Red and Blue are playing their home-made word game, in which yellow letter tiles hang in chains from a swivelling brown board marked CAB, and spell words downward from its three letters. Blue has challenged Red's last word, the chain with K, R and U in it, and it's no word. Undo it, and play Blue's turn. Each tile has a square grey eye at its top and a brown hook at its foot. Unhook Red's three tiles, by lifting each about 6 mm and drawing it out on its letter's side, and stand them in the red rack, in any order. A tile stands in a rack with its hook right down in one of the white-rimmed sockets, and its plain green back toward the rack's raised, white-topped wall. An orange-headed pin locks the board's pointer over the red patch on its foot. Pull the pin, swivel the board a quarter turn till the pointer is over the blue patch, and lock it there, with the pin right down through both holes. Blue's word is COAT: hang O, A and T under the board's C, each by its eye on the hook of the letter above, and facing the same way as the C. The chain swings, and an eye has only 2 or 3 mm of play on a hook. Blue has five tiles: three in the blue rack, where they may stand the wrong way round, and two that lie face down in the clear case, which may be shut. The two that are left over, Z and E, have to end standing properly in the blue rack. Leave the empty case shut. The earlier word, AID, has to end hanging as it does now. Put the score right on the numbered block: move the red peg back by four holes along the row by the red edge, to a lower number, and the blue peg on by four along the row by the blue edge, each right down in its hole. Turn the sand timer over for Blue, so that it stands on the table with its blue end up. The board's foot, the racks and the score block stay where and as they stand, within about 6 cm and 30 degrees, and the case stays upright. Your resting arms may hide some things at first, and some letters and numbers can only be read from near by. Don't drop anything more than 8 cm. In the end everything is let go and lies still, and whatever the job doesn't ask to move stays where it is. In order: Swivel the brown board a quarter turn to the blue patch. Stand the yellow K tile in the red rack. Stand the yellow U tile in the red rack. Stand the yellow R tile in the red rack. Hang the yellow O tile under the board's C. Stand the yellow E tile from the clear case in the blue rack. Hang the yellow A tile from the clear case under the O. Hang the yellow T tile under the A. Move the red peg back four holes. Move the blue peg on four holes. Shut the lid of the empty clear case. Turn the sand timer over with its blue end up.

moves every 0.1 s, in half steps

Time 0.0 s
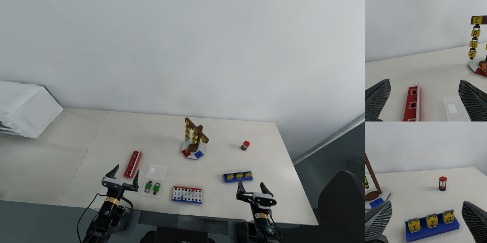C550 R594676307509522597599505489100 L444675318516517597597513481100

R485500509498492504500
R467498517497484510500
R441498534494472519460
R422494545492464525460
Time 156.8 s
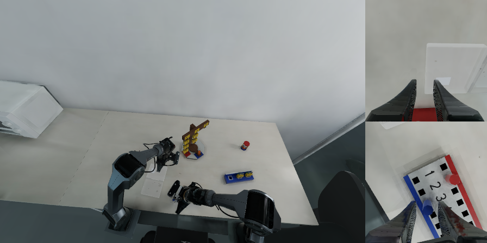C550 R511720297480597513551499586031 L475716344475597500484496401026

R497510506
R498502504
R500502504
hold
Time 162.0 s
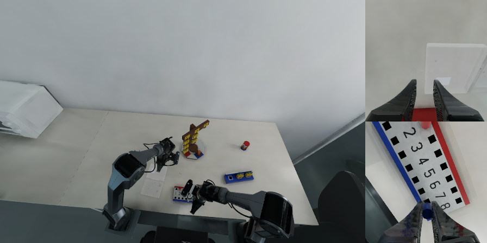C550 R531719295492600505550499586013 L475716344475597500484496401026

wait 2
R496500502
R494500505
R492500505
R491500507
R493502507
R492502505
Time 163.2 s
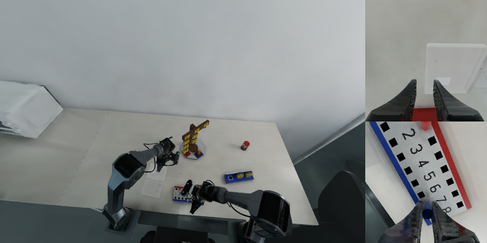C550 R531720296491599506551499586013 L475716344475597500484496401026

R498496502
R498494502
R498494502
R498494502
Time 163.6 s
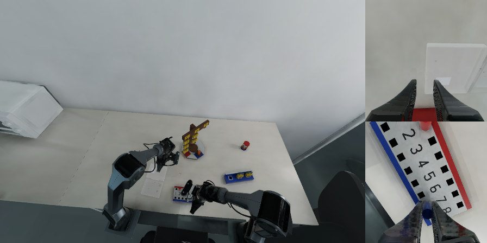C550 R531720296491599506551499586013 L475716344475597500484496401026

R498496502
R498496500
hold
hold
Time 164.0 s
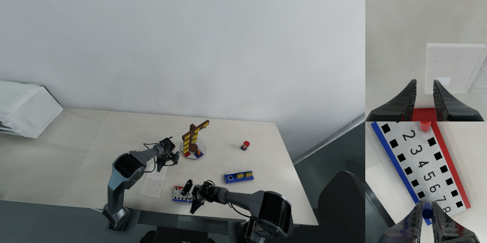C550 R530720296490599506551499586013 L475716344475597500484496401026

hold
hold
R500504500502498504490 L494514501504500498500
R500508498507498507490 L488528499508500495500
R502510498509498511490 L486534501508498497500
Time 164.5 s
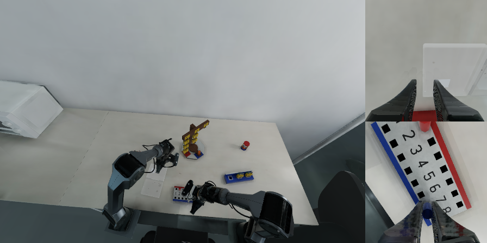C550 R531720296488599508551499586013 L474719343475597501483497402026

R502510498509500513490 L489532507506498497500
R502508498505500510490 L493526509
R500504500 L491526507
R500502500502498502520 L492516505
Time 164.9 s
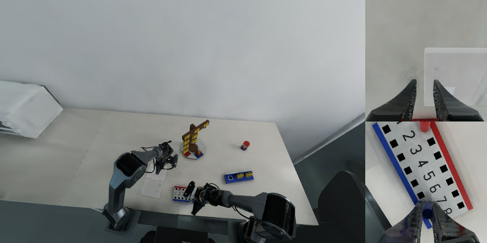C550 R531721296483598511551499586015 L473723344476597503482498402026

R500502498500500500520 L494508505
R500502498500500500515 L496502504
L496502504
L496502504
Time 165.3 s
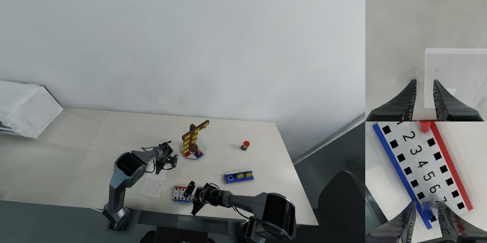C550 R531721296483598512551499586031 L473724344476597503482499402026

L496500502
hold
R508470495
R513438491
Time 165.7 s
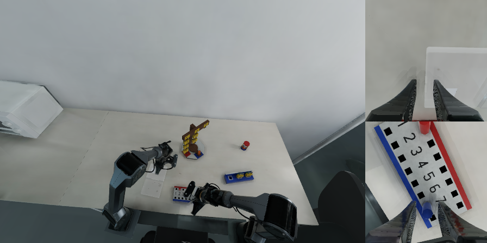C550 R531719296481597512551499586031 L472724344476597503483499401026

R513446491
R509470493
R502490498
R496494500
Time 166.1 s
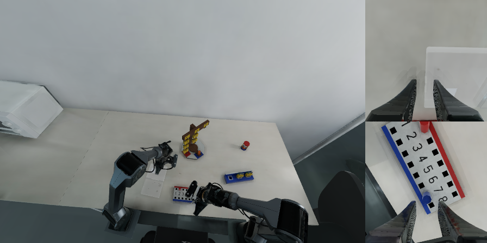C550 R533715295483598512551498586031 L472724344476597503484499401026

R496494500
R496494500
R496494500
R498496500
hold
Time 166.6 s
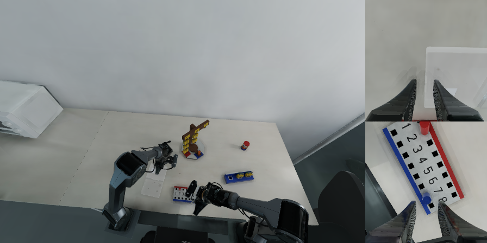C550 R532714295483598512551498586031 L472724344476597503484499401026

hold
hold
L500500500500500500474
L500500500500500500474
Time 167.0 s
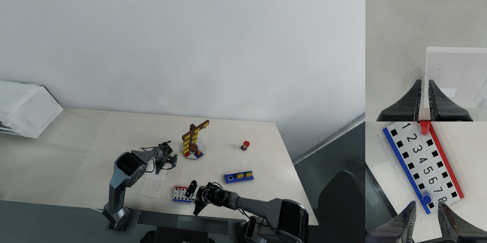C550 R532714295483598512551498586031 L472724344476597503484499401007

L500500500500500500487
hold
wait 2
L502496500506500499499
L502490500512500497499
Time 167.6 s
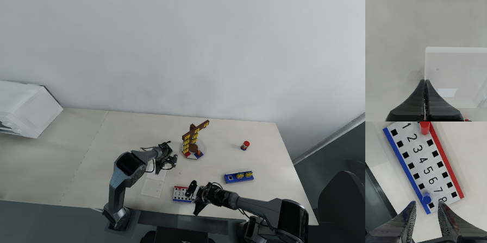C550 R532714295483598512551498586031 L472724344476597504484500401002

L502486500518500496499
L504482502520502496499
L506478501526502496499
L506474499530502495499
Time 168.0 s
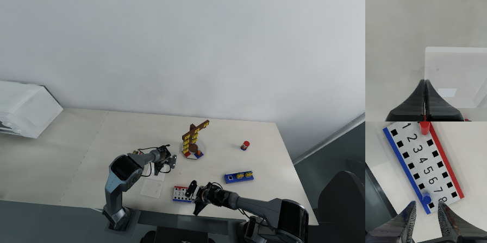C550 R532714295483598512551498586031 L471721344477596515485511402002

L506472499531502493499
L508472499533502493499
L508472499533500493499
L508472497533500493499
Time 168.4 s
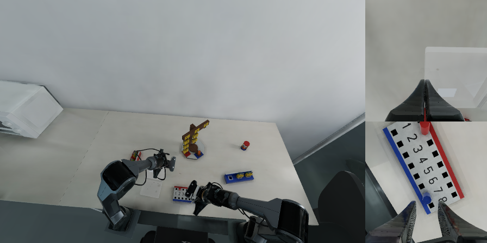C550 R532714295483598512551498586031 L471717343479593531485529405002

L508470495533500491499
L508472495533502491498
L507472493533502491498
L507472493533502493498
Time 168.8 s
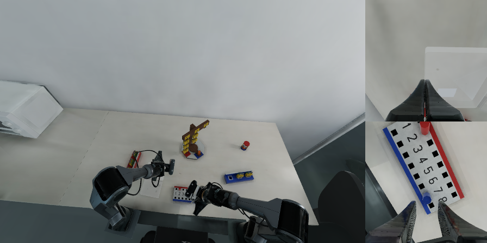C550 R532714295483598512551498586031 L471713341483586548486546412002

L507472491535500493498
L505474491535500493498
L501474490535498493499
L499474490533498493498
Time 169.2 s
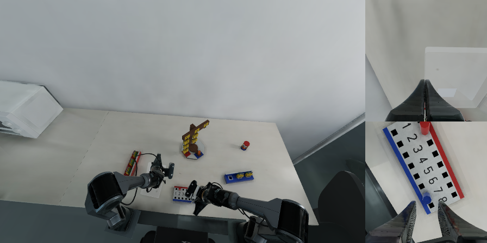C550 R532714295483598512551498586031 L471710339486576563487562422002

L497474488533498493498
L497474488535498493498
L497476486535498493498
L497476486535498493498
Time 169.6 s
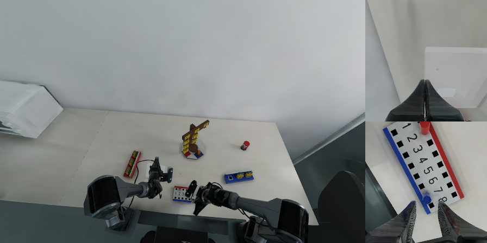C550 R532714295483598512551498586031 L470707337489565576490575434002

L497478488532498495498
L497482490528498495498
L497484492526498496498
L497486492524498498498
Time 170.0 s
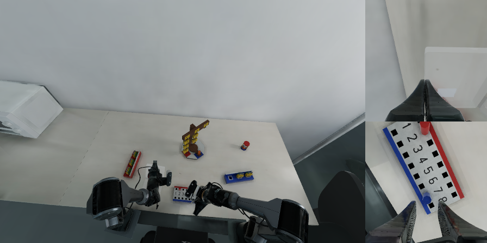C550 R532714295483598512551498586031 L470705334490554584492583445002

L500488496518498498498
L500490500510500499498
L500492502506500501498
L500494504
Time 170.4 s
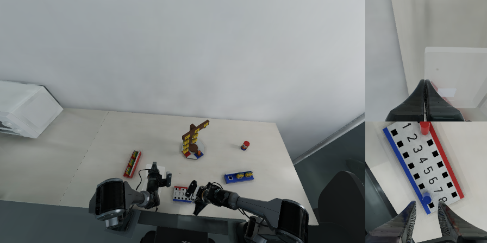C550 R532714295483598512551498586031 L470704334490551586493585448002

L500494504
L500494504
L500494502
L500496502
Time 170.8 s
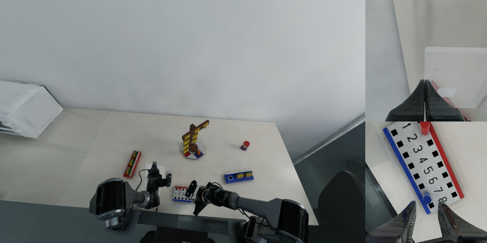C550 R532714295483598512551498586031 L470703334490549586492586450002

hold
hold
hold
hold
L500500500500500500521
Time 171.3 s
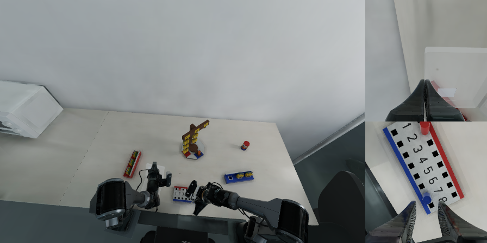C550 R532714295483598512551498586031 L470703334490549587492586450005

L500500500500500500521
L500500500500500500514
hold
hold
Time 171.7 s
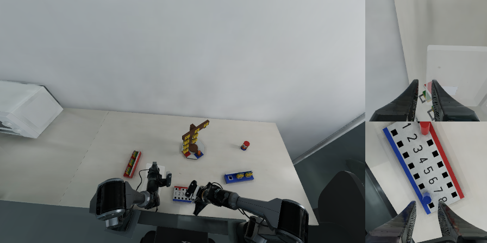C550 R532714295483598512551498586031 L470703334489549587492587450021

hold
hold
L503496490
L504490478
L501480466500496498500
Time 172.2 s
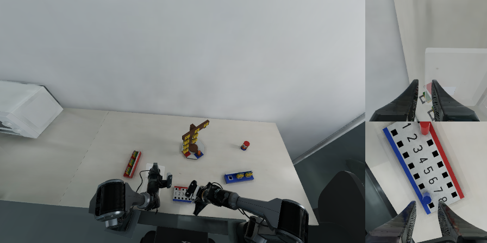C550 R532714295483598512551498586031 L471703332491549587491587451021

L496472460500492498500
R486496503504488500500 L487466473491468493500
R472492507506476499500 L479462488481448490500
R449486509512454497473 L477468494468434483500
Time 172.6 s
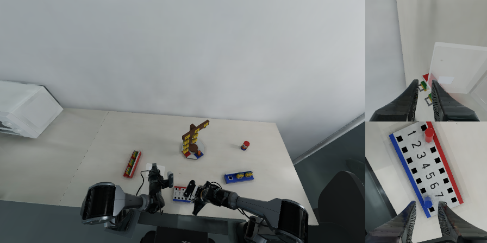C550 R529712296481597513544497590025 L470697329478553582504584446021

R431488510518436494473 L476474496458430480500
R420490507519424492486 L486480495451432472484
R416492506523418492500 L498482496449436465484
R416496502523416492505 L508484503448442457493
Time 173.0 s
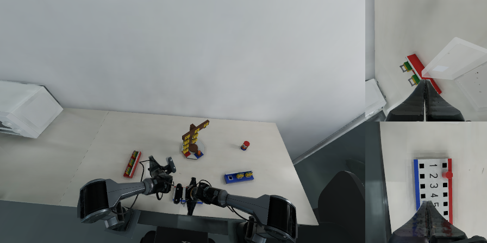C550 R515709297476596514506487599001 L469694329461575553540566436002

R417500498524416494505 L517484508449446450500
R417504494524414494505 L518490520453448446500
R417508492524414496505 L519496528455448444500
R415512490524416498500 L509510535456448442500
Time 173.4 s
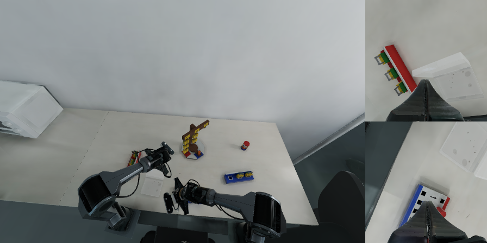C550 R501709296472595514459475588001 L471692333473594520575534443001

R413514488524418502500 L504518540458450440500
R407514491525418506500 L497530536460452437500
R405516493527418508500 L497538532462454433500
R403518495529420509500 L500538526469460427500
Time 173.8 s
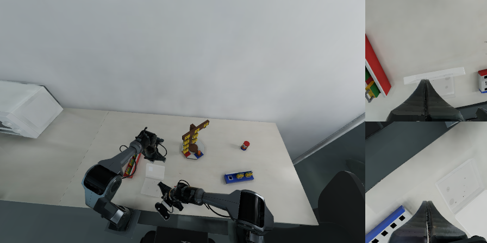C550 R486711294464592511426464556001 L468697338503600492594494466001

R403520497529424509500 L506536524477464424500
R412524500527436510500 L510528523490470431500
R420528503525446510500 L510526521498474438500
R440532504517464506500 L512520519504480455500
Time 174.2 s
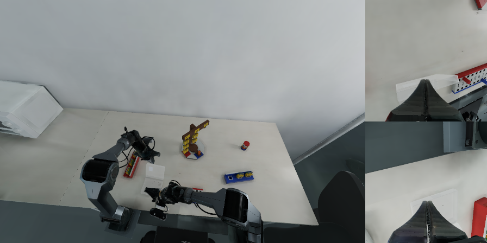C550 R473714293456589509413455521001 L468703339540591486590458485001

R456534504511478505500 L512518519507486469500
R476524502506490503500 L510510517508490483500
R488514501 L505504516507494491500
R494508501 L503500514508496495500
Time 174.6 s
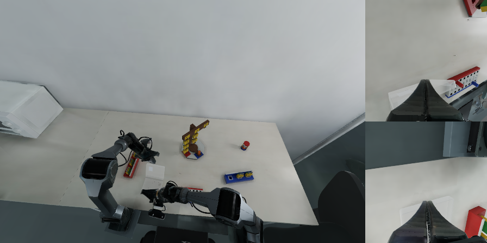C550 R469717294454588508413453513001 L469704340548587488586451489001

R496508500 L501498512506498497500
R496508500 L499498512506498497500
R498506500 L501498512506496497500
R500504500 L501500510506498497500
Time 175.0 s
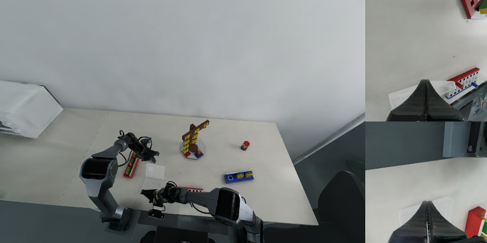C550 R469718294453588509413452513001 L469704341549587490586450488001

L501500508
hold
hold
hold
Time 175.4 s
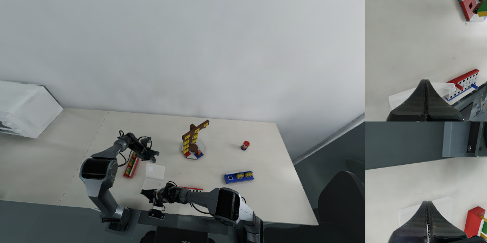C550 R468718294453588509413452513001 L469704341550586491586450488001

hold
R490514501 L508512499
R478526502 L516526497
R470532505 L522538496
R467530507 L526542494
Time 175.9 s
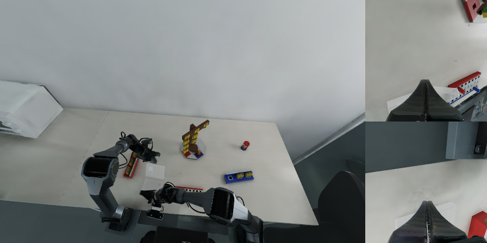C550 R466722294454588508413453513001 L471708341550586492586450489001

R473522511 L521528488
R481516516498504500500 L512514483
R489508511 L504496478
R495500507 L500484474
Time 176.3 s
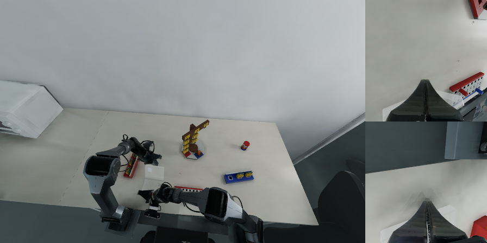C550 R463726295454588508413453512001 L472711339550586491586450489001

R499498506 L499474472
R501498506 L499472468
R501498506 L496470458
R502498504 L493468448
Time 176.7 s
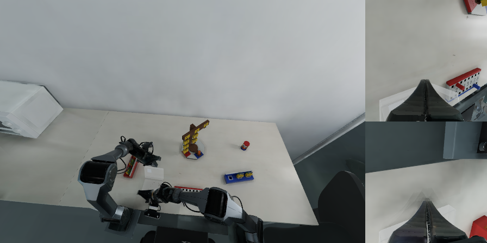C550 R462725295453588508413453512001 L472707335550586493585449488001

R502500504 L490472441
R502500504 L488476437
R502500504 L486482437
L486486435
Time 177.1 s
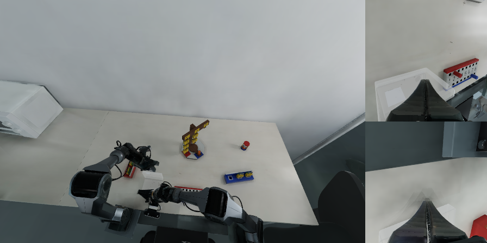C550 R462725295454588508413453513001 L471703326550586493585449488001

R509484489 L488494435
R516466474500498500500 L488500435
R525448464 L488508437
R530434457 L486512441
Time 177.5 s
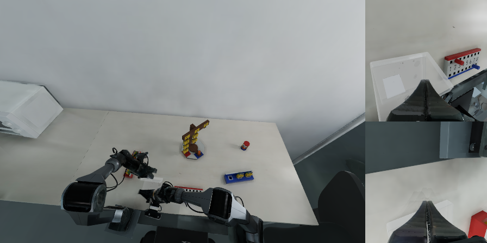C550 R465720293454588508413453516001 L469704316550586491585449489001

R534428453 L487520445
R536426452 L489524451
R527450465 L492530457
R516474478 L494534460
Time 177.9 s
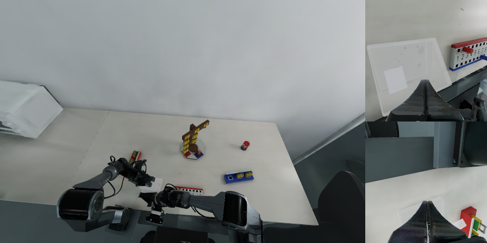C550 R469710288453588508413452515001 L468708307550586490586450489001

R509494487 L495540466
R507500491 L495544472
R505498491 L496540478
R501496494 L497538484
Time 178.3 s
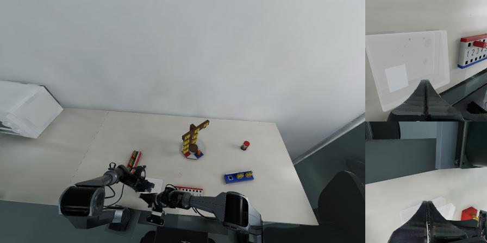C550 R470710287454588508413453514001 L467715303550586492586450488001

R500496496 L499528490
L499524494
L500514496
L502508496
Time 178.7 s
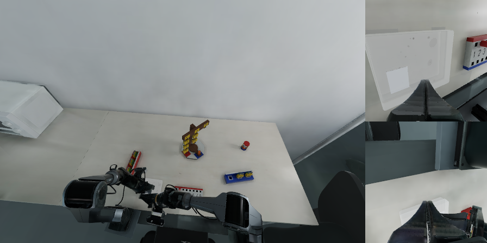C550 R470709287454588508413453514001 L467718302550586492585450487001

L502502496
L500502496
L498504496
L500504496
L499502494
L500502496
L498502496
L498502496
L500502496
L500502496
hold
L500502496498500500505
L500502498498500500505
